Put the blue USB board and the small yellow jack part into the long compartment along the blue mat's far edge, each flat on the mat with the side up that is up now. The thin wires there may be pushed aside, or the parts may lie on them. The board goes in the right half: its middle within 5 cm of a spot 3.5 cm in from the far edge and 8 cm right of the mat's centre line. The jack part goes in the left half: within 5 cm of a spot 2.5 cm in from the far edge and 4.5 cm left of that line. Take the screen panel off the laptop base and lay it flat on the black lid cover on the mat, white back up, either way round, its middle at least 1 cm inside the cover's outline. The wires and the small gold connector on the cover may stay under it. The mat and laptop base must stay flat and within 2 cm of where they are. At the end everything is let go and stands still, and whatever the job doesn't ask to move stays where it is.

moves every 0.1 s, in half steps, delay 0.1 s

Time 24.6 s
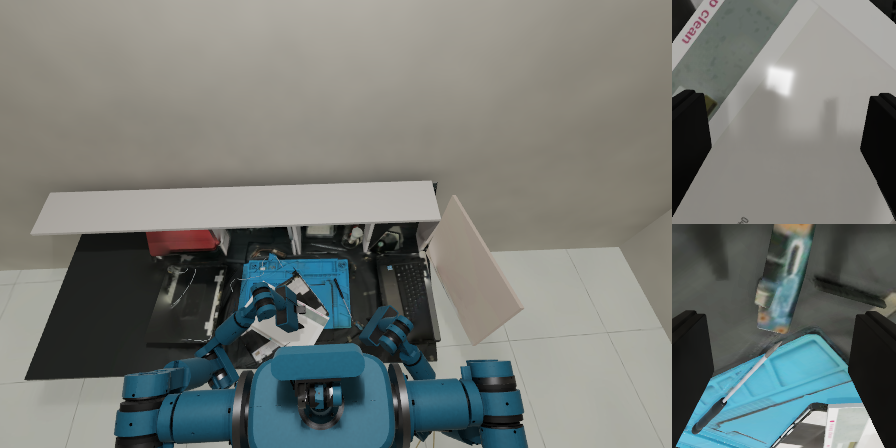C557 R528839350469591527442504419048e580819284 L467836356534594500513495401057e397808315

R504514494498524502500 L580510434499550488494
R502506498500510502500e516502495 L580510436501550486492
Re525502511 L580510436501552486494
L567508444501544490494e550498493
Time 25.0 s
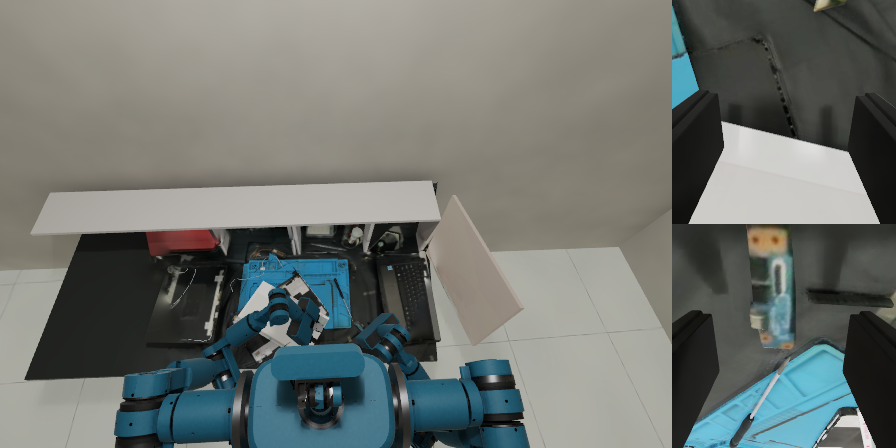C557 R528842349472590533426501433044e579819275 L487839339541590483467497406046e403808315

L559506453501536490495e553500489
L544504466498524492500
L523502479498514496500
Re515500511 L511500491500506498500
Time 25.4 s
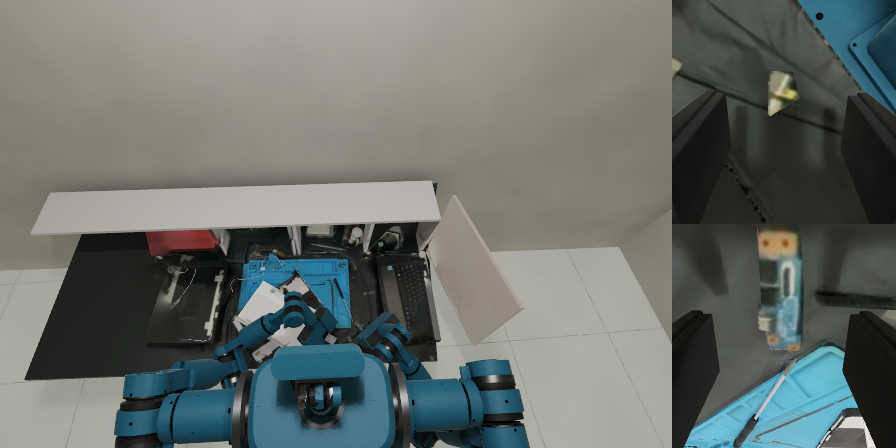C557 R528842349472590533426501433044e581819276 L498840330541587473445500416042e411807314

Re515500511
hold
hold
hold
